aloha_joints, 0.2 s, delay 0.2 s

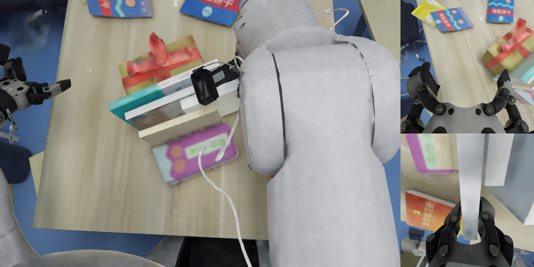R joints -156 98 94 -62 -17 -42 -25, 470 -85 116, -12 28 -95, 92 39 0, 23. L joints 83 -85 -116 -117 60 -34 -70, 459 338 236, 78 -24 -58, -28 -96 2, 121. Camera 191 -176 842, 22 23 -95, 9 -97 -21
[1.445, -1.482, -2.033, -2.033, 1.048, -0.593, -1.218, 1.00, -2.726, 1.716, 1.642, -1.090, -0.300, -0.730, -0.443, 0.19]

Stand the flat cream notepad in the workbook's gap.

[1.445, -1.482, -2.033, -2.033, 1.048, -0.593, -1.218, 1.00, -2.755, 1.719, 1.642, -1.069, -0.296, -0.723, -0.436, 0.00]
